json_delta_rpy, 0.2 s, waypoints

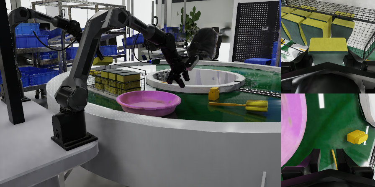R 527 -318 111, 57 -5 -82, 82 7 56, 28. L 414 194 169, 45 -36 -82, 1 92 -39, 55. Camera -315 -960 327, 65 72 -25, 74 -67 0

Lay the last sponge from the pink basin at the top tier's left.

{"right": {"position": {"x": 42.7, "y": -78.3, "z": -2.5}, "rotation": {"roll": -12.7, "pitch": -7.9, "yaw": -1.0}, "grip": 0.32}, "left": {"position": {"x": 10.9, "y": 7.8, "z": 5.8}, "rotation": {"roll": 1.6, "pitch": -3.2, "yaw": 1.1}, "grip": 0.42}}
